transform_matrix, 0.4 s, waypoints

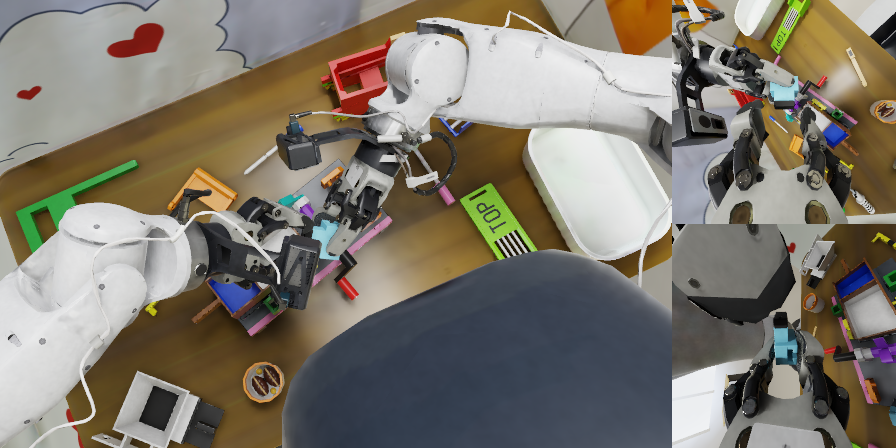R 314 -30 246, -53 76 -38, 61 3 -79, 26. L 333 13 285, -6 -70 -71, -68 55 -48, 48. Camera 179 25 1030, 20 -9 -98, -42 -91 0
right matrix: 0.595 0.606 -0.528 0.314 0.647 0.027 0.762 -0.030 0.476 -0.795 -0.376 0.246; gripper: 0.026
left matrix: -0.726 -0.685 -0.058 0.333 -0.461 0.549 -0.697 0.013 0.509 -0.479 -0.715 0.285; gripper: 0.048

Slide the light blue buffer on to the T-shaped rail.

right matrix: 0.598 0.607 -0.524 0.314 0.646 0.022 0.763 -0.030 0.475 -0.794 -0.379 0.246; gripper: 0.000
left matrix: -0.730 -0.680 -0.068 0.329 -0.450 0.554 -0.700 0.002 0.514 -0.480 -0.711 0.275
